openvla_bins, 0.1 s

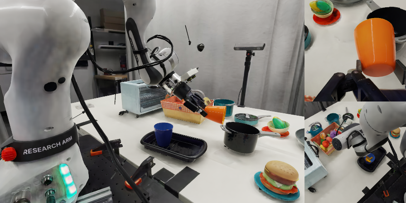R 236 46 721, 72 67 -21, -50 29 -82, 56. Camera 351, -3 -97 -26

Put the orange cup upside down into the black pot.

128 118 125 129 128 129 44
